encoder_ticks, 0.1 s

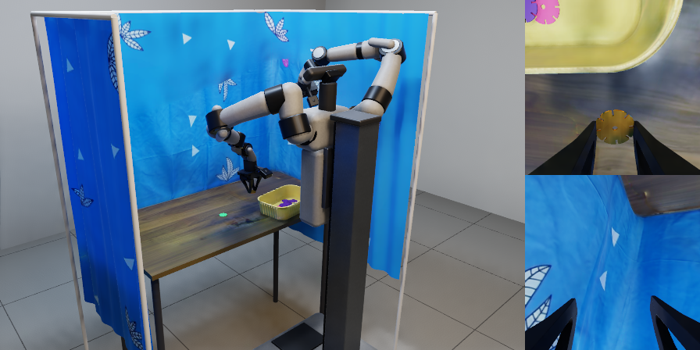R joints -148 58 -119 -106 -17 -34 -59, 362 -245 438, 49 -39 -78, 35 91 -24, 59. L joints -66 29 -83 -91 -30 -24 -62, 378 24 84, -6 -3 -100, -14 99 -2, 30. Camera -1081 1152 824, 73 -59 -34, -63 -78 0
365,2707,690,843,1851,1657,1380,59,1300,2380,1099,1018,1704,1770,1343,30

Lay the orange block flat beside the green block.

365,2707,690,843,1851,1657,1380,60,1329,2409,1123,1114,1666,1657,1380,23
